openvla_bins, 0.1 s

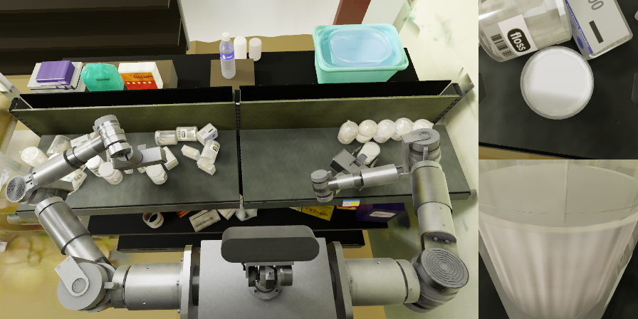R 515 -18 1176, 72 -49 50, 68 64 -35, 75. L -325 13 1063, -3 12 99, 98 -18 6, 80. Camera 1086, -2 -45 -89

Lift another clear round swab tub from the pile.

128 128 128 128 128 128 253 129 133 137 128 128 128 255
